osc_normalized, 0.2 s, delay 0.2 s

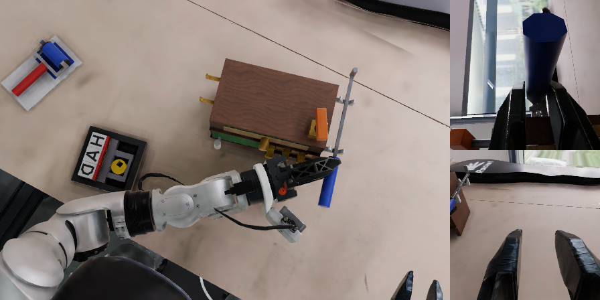R 236 -265 141, 96 18 -21, 18 -98 0, 30. L 327 -96 98, 72 -70 0, 1 1 -100, 16. Camera 146 -27 832, 17 10 -98, 50 -87 0

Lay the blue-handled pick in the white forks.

[0.000, 0.000, 0.000, 0.000, 0.000, 0.000, 0.27, 0.000, 0.000, 0.002, 0.000, 0.000, 0.000, 1.00]
